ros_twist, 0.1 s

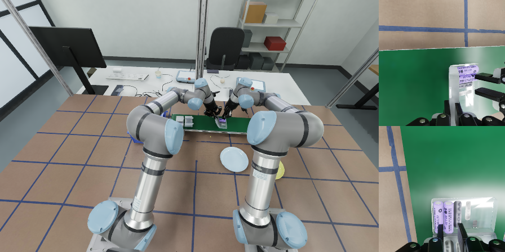R 697 -192 123, 0 25 -97, -100 2 1, 21. L 678 -130 134, -1 -42 -91, -2 -91 42, 9. Camera -115 29 936, 66 3 -75, 6 -100 2

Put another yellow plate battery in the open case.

right_twist: {linear: {x: -0.027, y: -0.056, z: 0.001}, angular: {x: -0.07, y: 0.00, z: -0.16}}
right_gripper: {position: 0.021}
left_twist: {linear: {x: 0.000, y: 0.000, z: 0.000}, angular: {x: 0.00, y: 0.00, z: 0.00}}
left_gripper: {position: 0.000}
